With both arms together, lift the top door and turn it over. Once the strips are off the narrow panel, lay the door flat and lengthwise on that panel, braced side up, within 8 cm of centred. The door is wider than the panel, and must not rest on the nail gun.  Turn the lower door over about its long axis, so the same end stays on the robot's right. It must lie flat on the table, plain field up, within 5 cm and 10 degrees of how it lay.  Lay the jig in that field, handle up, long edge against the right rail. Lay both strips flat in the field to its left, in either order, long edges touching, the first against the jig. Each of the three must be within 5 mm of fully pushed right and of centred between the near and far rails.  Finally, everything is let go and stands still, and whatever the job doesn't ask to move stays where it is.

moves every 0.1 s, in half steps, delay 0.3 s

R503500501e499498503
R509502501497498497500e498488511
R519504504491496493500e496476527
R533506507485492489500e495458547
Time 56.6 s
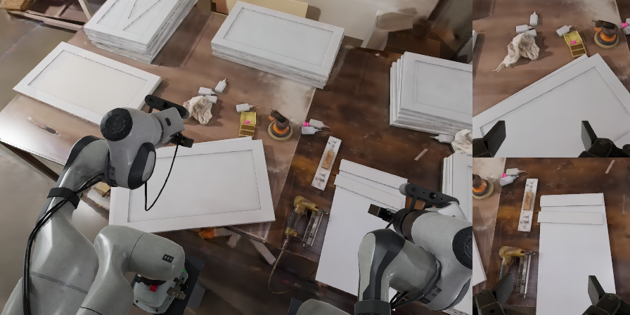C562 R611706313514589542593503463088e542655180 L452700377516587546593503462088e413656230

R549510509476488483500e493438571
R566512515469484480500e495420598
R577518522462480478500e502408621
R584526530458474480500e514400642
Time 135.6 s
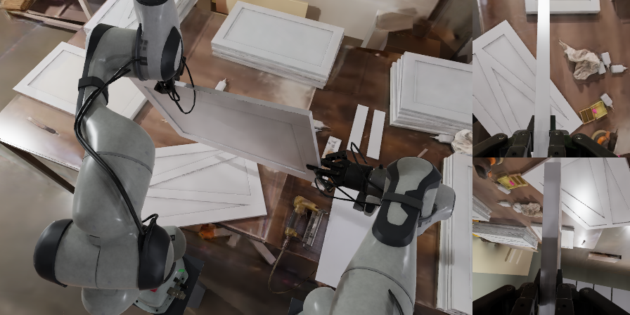C562 R556698352426544550452516414017e536634225 L452674405493597522547484587017e444629274

R500500504 L498496501
L498496501
hold
hold
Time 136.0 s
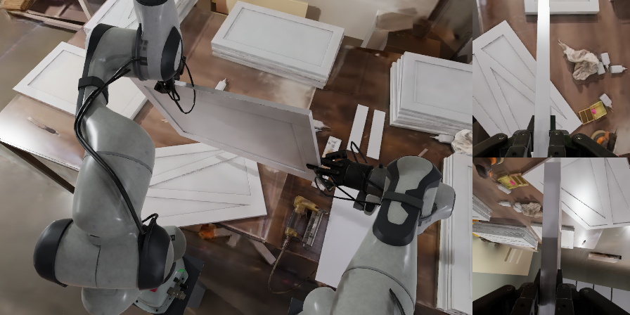C562 R556698352425544550452516414017e537634226 L452674406493597522547484587017e444629274

hold
hold
hold
hold
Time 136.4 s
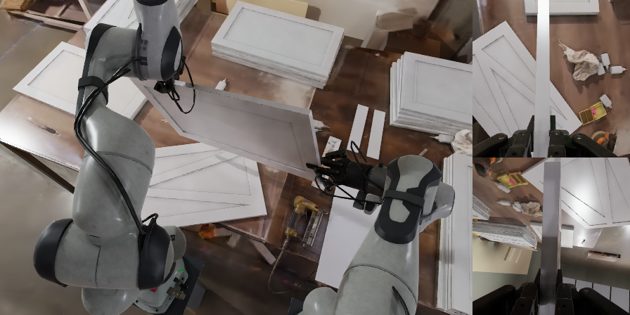C562 R556698353425543550452516414017e538634226 L451674406492597522546484587017e444629274

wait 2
R521484483504502499490 L524498495500504496490
R544468470506504498490 L546494491502506493490
R559454458507506497490 L566490487500508489490
R571450445507508497490 L582492485501510485490
R574446437509510495490 L588494483502510482490
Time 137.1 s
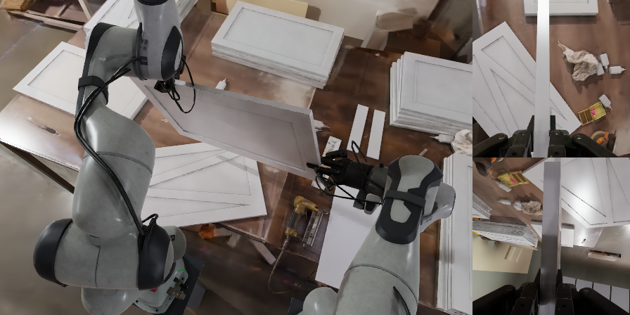C562 R557697353425542550452517414017e538634226 L452673406492597523547483587017e444629274

R571450434508510493490 L588496483501512480490
R568452431507510491490 L588498483501512480490
R568454431509510490490 L590498484503512480490
R565458430510510492490 L590498484503512480490
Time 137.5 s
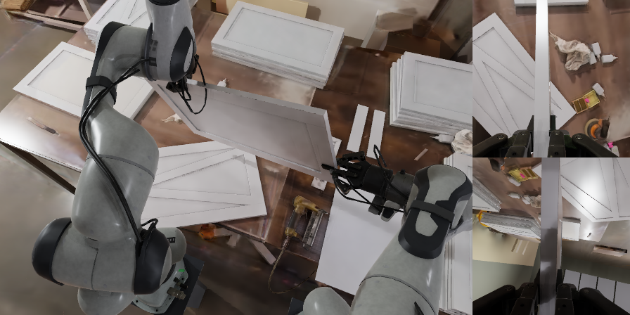C562 R567690348425538555449520417017e539634224 L463671405497597525551480584017e443630273

R567460429512512491490 L593502486505512479490
R566462427514512492490 L596504487504514477490
R564466428514512492490 L596508487504514477490
R561470429514512492490 L594514489506514476490
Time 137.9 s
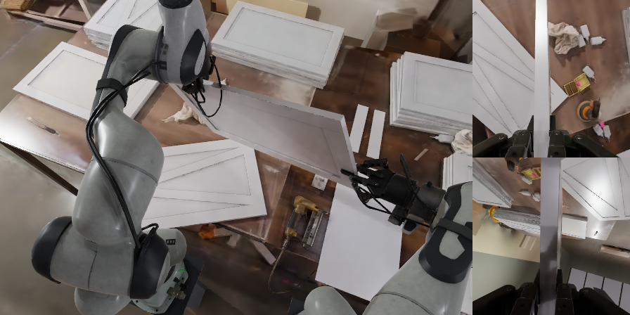C562 R577683340428535560445526420017e537635222 L477670403505596526555475580017e443630273

R558472428513512491490 L595520491505514474490
R553474432513512491490 L592524494505514474490
R549476432515512490490 L591528497505514474490
R545478433515512490490 L592528499504516473490
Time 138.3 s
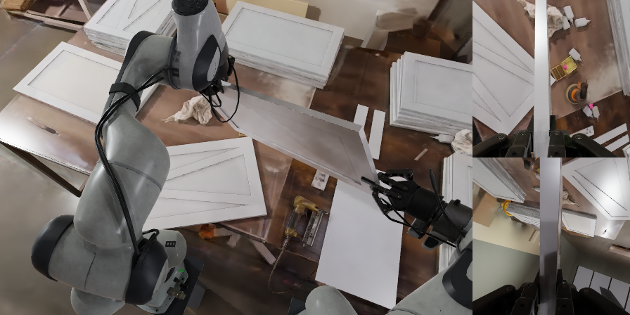C562 R588678331432530567442533426017e537635221 L492670402515595529559468574017e443630272

R542478437515512490490 L591530502504516473490
R540482437515512488490 L589534502504516473490
R536486439515512488490 L589536504504516473490
R535486441515510488490 L586538506504516473490
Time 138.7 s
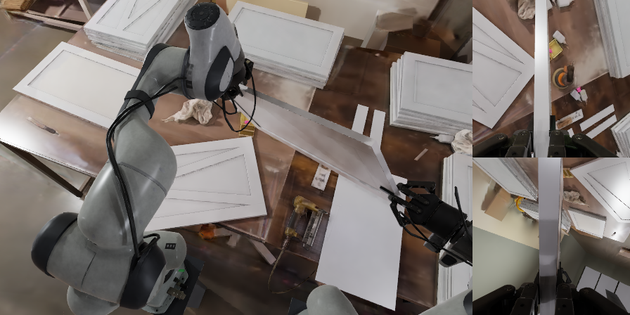C562 R597675323436526572440541432017e537635220 L507672401526592530561460568017e442630272

R532488445514510486490 L586540506504514471490
R531490447514510486490 L584542506504514471490
R528492451512508487490 L579542506504514471490
R527494453511508485490 L579546506502512471490
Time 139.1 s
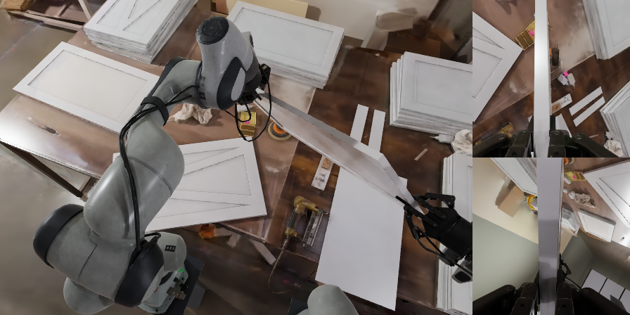C562 R605673316441523577439550438017e537635219 L521676401537588530563452562017e442629274

R526496456511508485490 L579548506502512471490
R527496459509508484490 L578548507502510471490
R526498462509506484490 L578552507500510472490
R527498464506506483490 L576554507499508470490
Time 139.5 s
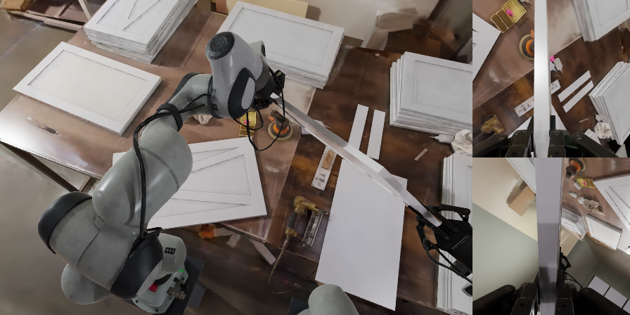C562 R611673310446521581440558445017e536636219 L535682401549582529562444555017e442628279

R526498468506506483490 L574554508500508472490
R530500471504506481490 L573554506497506471490
R530502473504506481490 L573556506498506473490
R531504475502506482490 L571554505496504474490
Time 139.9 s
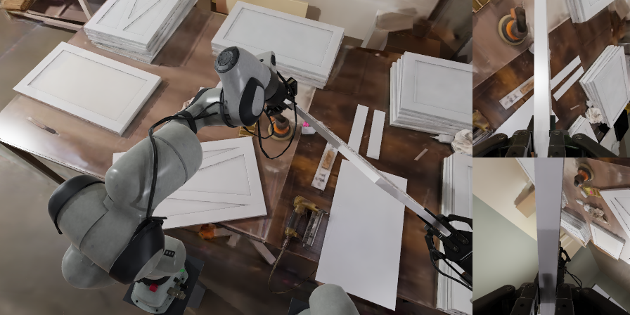C562 R615673305450522584443565450017e536636218 L547689401559576526559437550017e443628286

R531504475501506480490 L572556504496504474490
R532504477501506480490 L572556504496504474490
R530504478501506480490 L573554506496502474490
R530504478499506481490 L573556506494502474490
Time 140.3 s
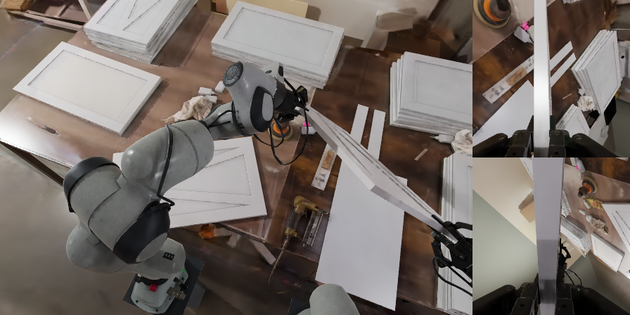C562 R620676301456525586448571453017e536636219 L561699401569569522555430547017e445629296

R530506478499506481490 L574558504494502474490
R528506478499506481490 L572556504495500476490
R528508478497506482490 L572558502493500477490
R526510477497504482490 L571558501493500477490
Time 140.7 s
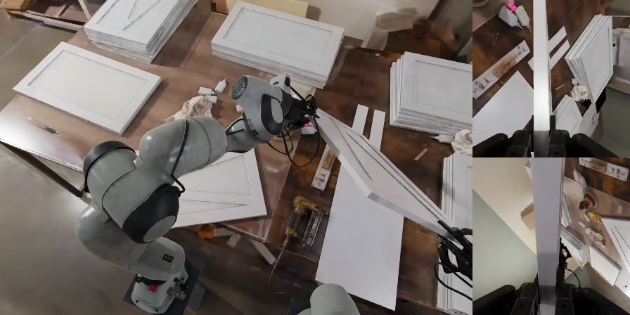C562 R624678299461529588453575454017e536636219 L570707400576562518550426545017e449631305

R526510477497504482490 L568558499493498477490
R525514475497504482490 L568560498493498477490
R524516474497504482490 L567560496493498477490
R522518472497504482490 L564558494492498479490
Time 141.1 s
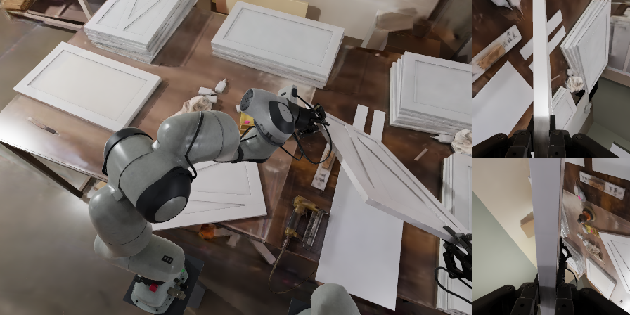C562 R629681296467533588458578455017e535636220 L582716398582555514545422544017e454635316

R519522471498504484490 L562560493492498479490
R518526469498504484490 L561562491493496481490
R517528468498504484490 L558560488493496481490
R515532462500504483490 L556562485493496481490
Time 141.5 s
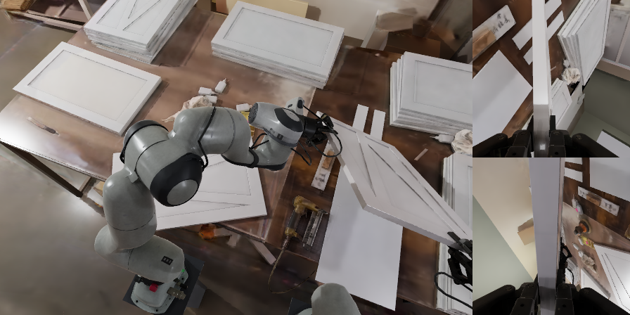C562 R634685293472538588463581454017e536636220 L592726396587548510539419544017e459641325

R514534458500504483490 L555562481495496481490
R511534457500502483490 L552562478495496481490
R510536453500502483490 L548562475495496481490
R509538451501502485490 L546562474495496481490
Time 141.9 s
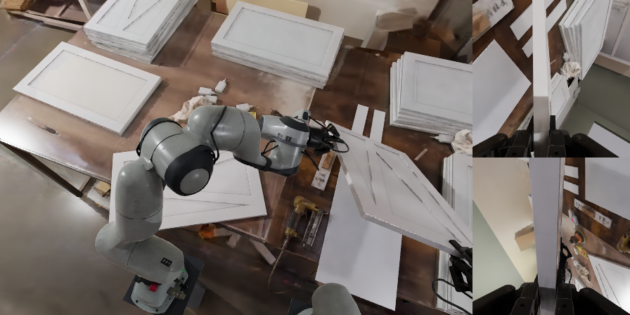C562 R637691289477541588468583454017e537635221 L601737392590542508534417545017e465648333

R508540450501502485490 L543560473495496482490
R507542446502502484490 L540560470495496482490
R506546442502502484490 L538560466495496482490
R504544443502500484490 L535556467495494482490
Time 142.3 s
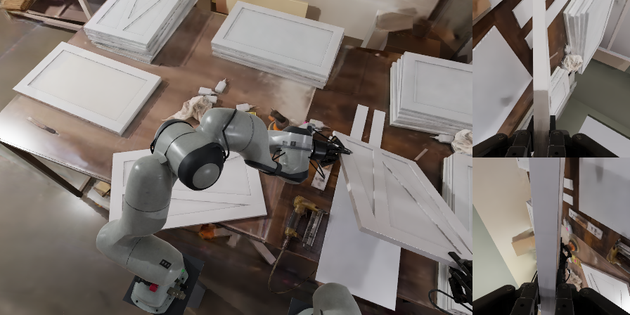C562 R640700283481543588472584453017e538634221 L609748386593536506530416545017e470656338

R504544443502500484490 L532554466495494482490
R503540447503500486490 L529548470496492484490
R502528456503498486490 L522536479496492484490
R499526464502498489490 L516532485496492489490
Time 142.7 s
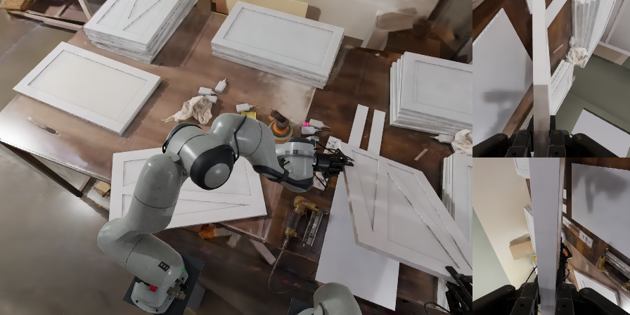C562 R642709275485544589476585454017e542633221 L615759379595531504526414544017e476663341

R497522469501498491490 L507532491495492491490
R493516477500498494490 L500528496495490493490
R491516482500498494490 L496530500494490496490
R489516487 L491530504494490496490
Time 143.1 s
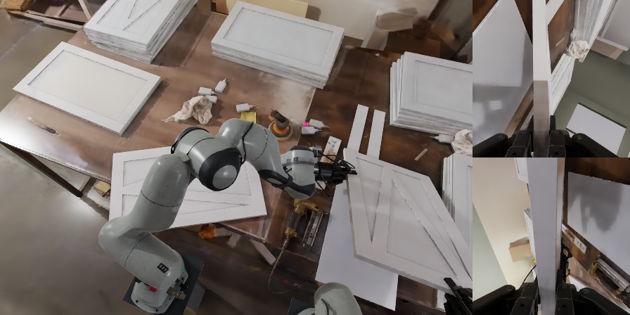C562 R644716269488543590479587456017e546632221 L620766374597526503522413543017e480669343

R488510490 L488526507493490498490
R488512492 L486526508493490498490
R489512494 L486528508494490500490
R491510493 L486526508494490500490
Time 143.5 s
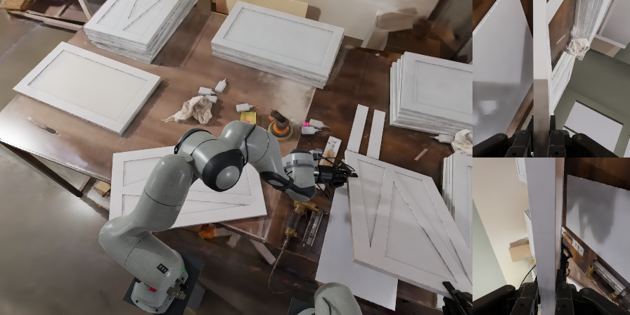C562 R644720268489542590481588457017e549631221 L622769373597523502520412543017e481672343

R491514493 L486528508494490500490
R493516494 L486532508494490500490
R493512494 L484530508494490500490
R494508496 L484526508494490500490
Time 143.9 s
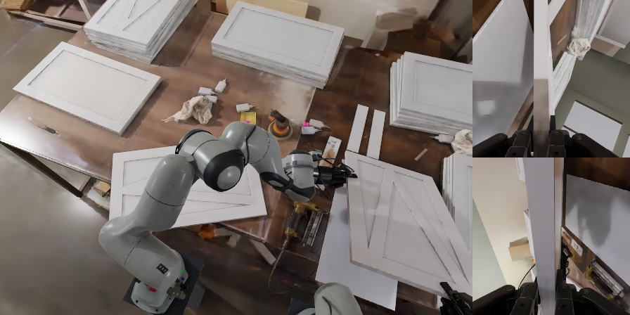C562 R643721268489542590482588457017e550631222 L622770373597523502520412543017e482673344

R494504496 L483520506494490500490
R496500495 L481518507492490501490
R496498495 L481516507494490500490
R496498495 L481514507494490502490
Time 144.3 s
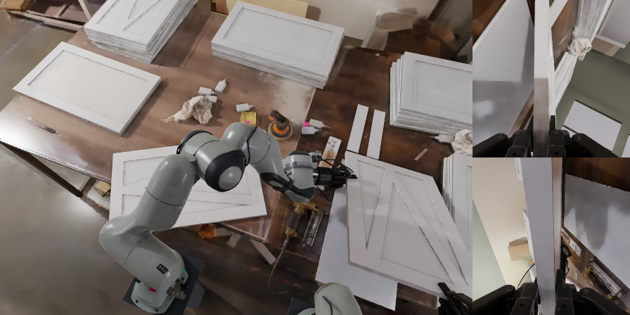C562 R643723267489542590483588457017e551630222 L622772373597522502519412543017e482675344

R496498495 L482510509494492502490
R496496495 L484508508494494502490
R496496495 L484508508496496501490
R496494495 L484508508497496503490
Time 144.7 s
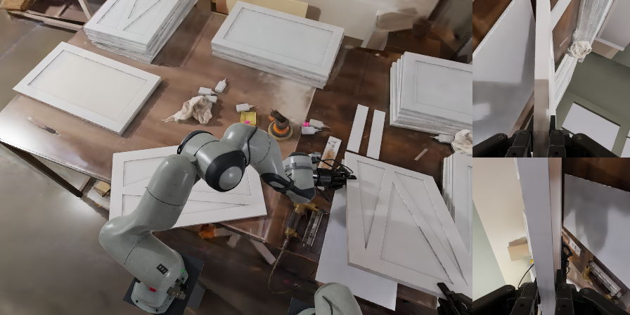C562 R643724267489542590482588457017e551630222 L622773373597522504518412544017e482675344

R497494497 L484506508
R497494497 L484506508
R497494497 L484506508
R497494497 L484506508
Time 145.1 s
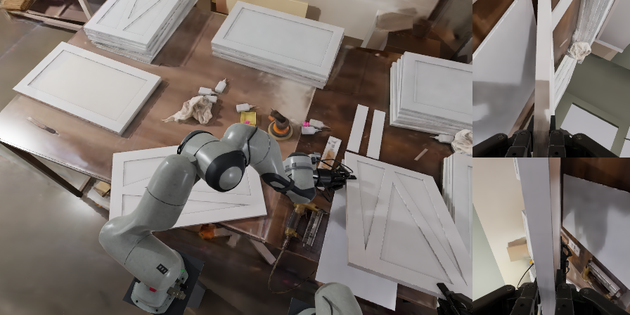C562 R643724267489543590482588456017e551630222 L622773373597522505518412545017e482675344

R497494497 L484506508
R497494497 L484506508
R497494497 L484506508
R497494497 L484506508497496503539
R497494497 L484506508497496503539
R497494497 L484506508497496503539
R496492500 L489504498499500503527
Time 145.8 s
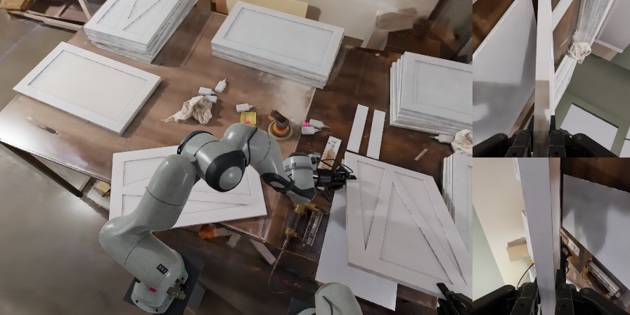C562 R643724267489543590482588456017e551630222 L622773373597522505518412545017e482675344

R495492504 L497500482498502501514
R494492507 L502498471
R492492507 L503498473
R492492507 L501496480
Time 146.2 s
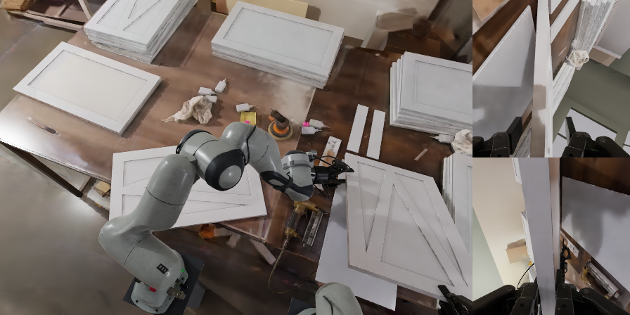C562 R643724266490543590482588455017e551630223 L620775377597523508517413546055e482675345

R492492507 L500496489
R495494508 L499498496
R495494508
R496496506
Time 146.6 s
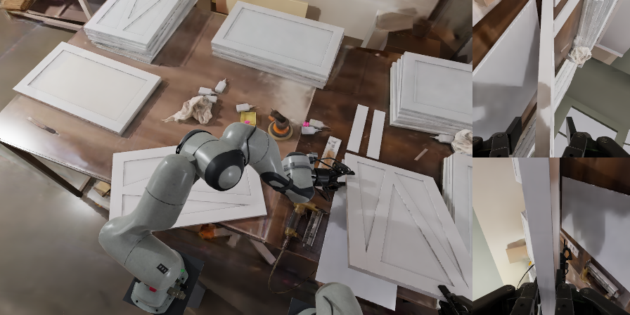C562 R643724266490544589482588455017e551630223 L620775374597523506517413547056e482675344

R496498506
R498500505
R498502505 L479496502
R499502503 L460492501
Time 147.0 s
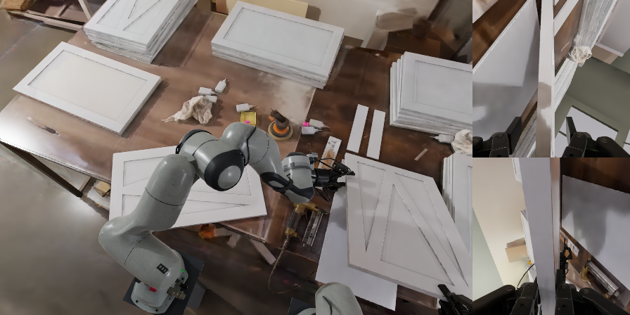C562 R643723266489544589482588455017e550631222 L620774373597523506518413547056e481674344

L438486500
L423478500
L412470504503502503500
L405462504502502506500
L405454509502504512500
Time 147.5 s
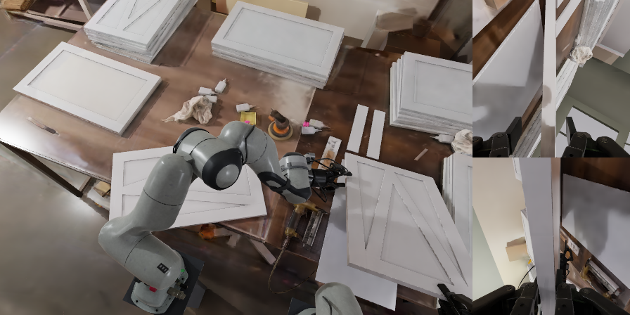C562 R642723267489543589483588455017e550631222 L615774373597524506518414547056e479671344

L405448509504508516500
L422454504501510515500
L423454506499510520500
L422456509498510522500
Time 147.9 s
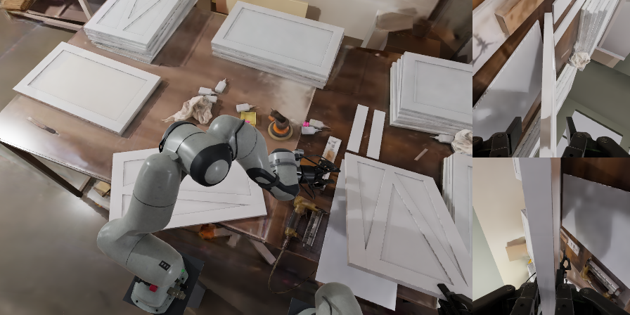C562 R642723267489543589483588455017e550631222 L603770376596527508521413545056e472662343

L434464506497508520500
R499512496 L429460510499508520500
R498520490504500499490 L424460510500508522500
R498524490 L433464509499508520500
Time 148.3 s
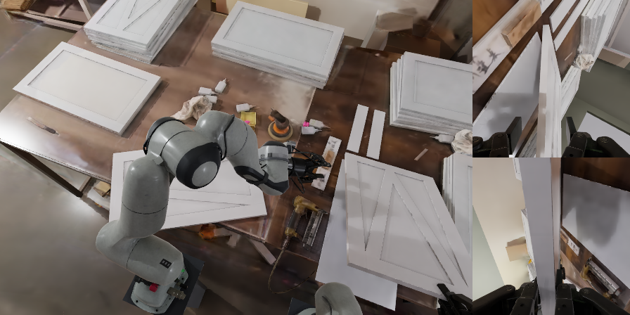C562 R642723267489543589483588455017e550631222 L591764379593535505530415543056e466652337

R497538482506500498490 L428460513500506522500
R499552475507500497490 L426458514500506523500
R499552475507498497490 L433462511500506522500
R499566468509498496490 L430460514500506522500
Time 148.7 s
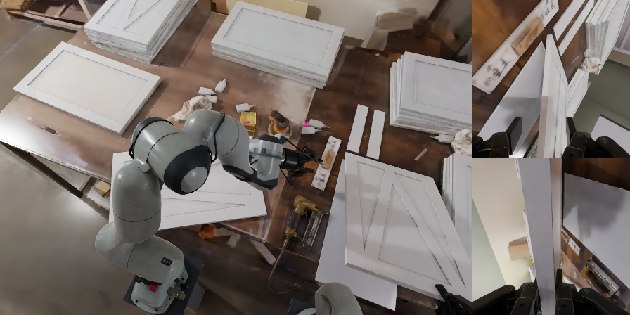C562 R641724266489542590483589457017e550631222 L581759381590544503538418541056e461645331

R497576465511498496490 L425458516500506523500
R500572468510498498490 L433464515499506520500
R500580466512498498490 L427462517502504521500
R502586465512498498490 L423460517502506521500
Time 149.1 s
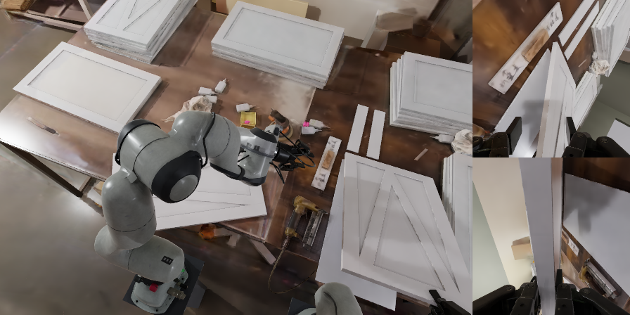C562 R639731263490538592485591461017e556630222 L571753384585552501548421540056e456639325

R505578468512498498490 L432464511501506519500
R505584468512498498490 L427462511499506520500
R503590469514498497490 L421464511499506520500
R502582471512498498490 L430470508498506518500
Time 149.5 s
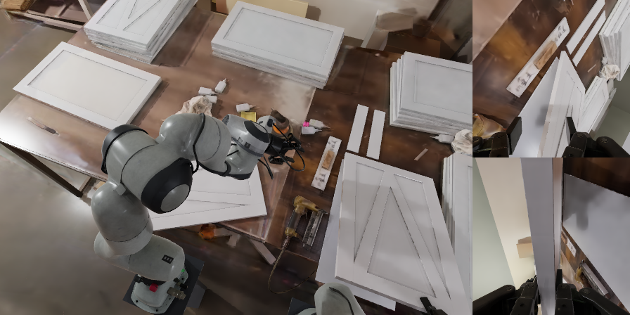C562 R637741259492532594488594467017e571629223 L560749387580561501556426537056e452635318

R497590471513498499490 L424470508498506518500
R494596468515498499490 L417472508499506520500
R493588471513498499490 L427476507499506520500
R491594471515498501490 L421478507499506520500
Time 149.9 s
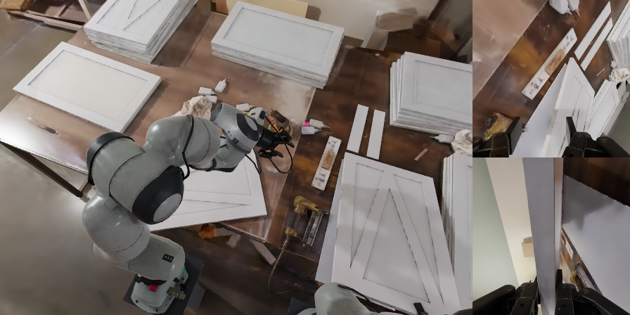C562 R637751256493526596491596473017e593632227 L549744390574567500563431535056e448632311

R489600472515498501490 L416480505499506520500
R489588476515498501490 L424484504498504518500
R487592477515498501490 L418488504500504517500
R483596479517498500490 L413490503501504519500
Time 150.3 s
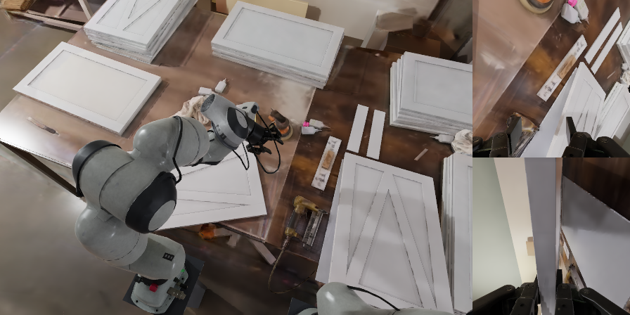C562 R637761253493521598494598479017e613642228 L538742392568573499569436533056e445630306

R484584480515498501490 L423492502500504517500
R483580483516500502490 L417494502499504520500
R482576486516500502490 L412496500499504520500
R480562488514500503490 L421496500500504517500
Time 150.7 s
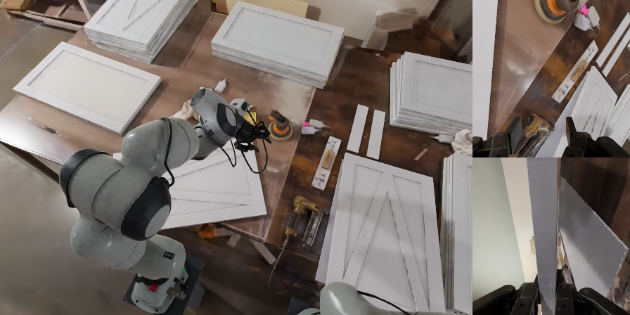C562 R637773250493516599496599484017e627654226 L526741393563578498574441532056e442629301

R481556490513500501490 L416500500500504517500
R479550491513500501490 L411504498500504517500
R478542493511502502490 L420504499499504515500
R476542494511502502490 L416508498499504515500
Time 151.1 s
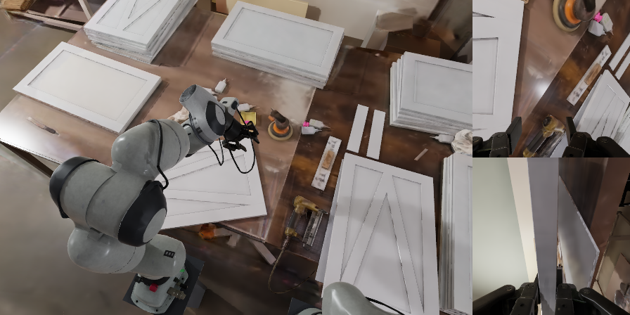C562 R637782249492511599498599489017e635665222 L514741393558582498578445530056e440628297

R476542494512502504490 L411510498502506516500
R476538494512502504490 L422510498503506514500
R474536495512502504490 L415510496503508514500
R474534495510502505490 L411512496503508514500
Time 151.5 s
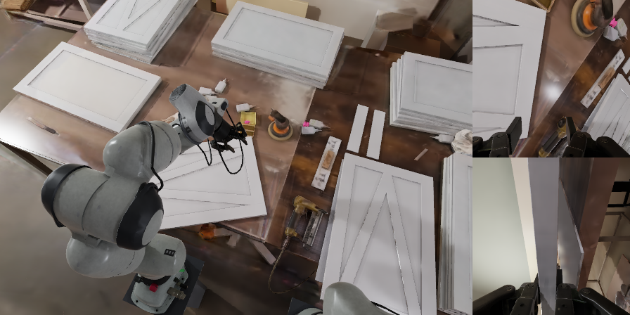C562 R637787248492508599499600491017e638672220 L503743393553585497581450531056e439628295

R473528497510502505490 L419508497503508514500
R473526497510502505490 L415508496503508514500
R471524498508502505490 L418508497503508514500
R471522498508502505490 L419508497503508514500
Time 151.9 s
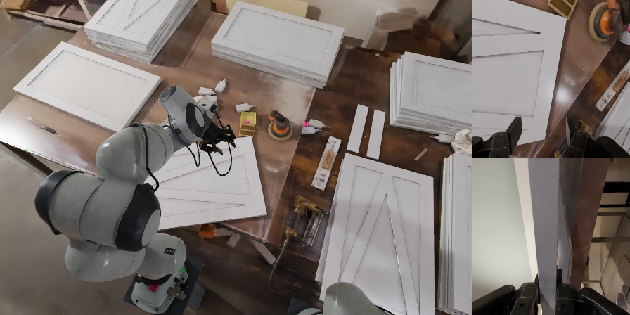C562 R638790248492506599500600494017e640676218 L491746392549587498583454530056e437627293

R471518498508502505490 L440502500502508512500
R471516498508502503490 L449500500502508512500
R470516501508504503490 L455498500502508510500
R470516501508504503490 L455498500502508510500
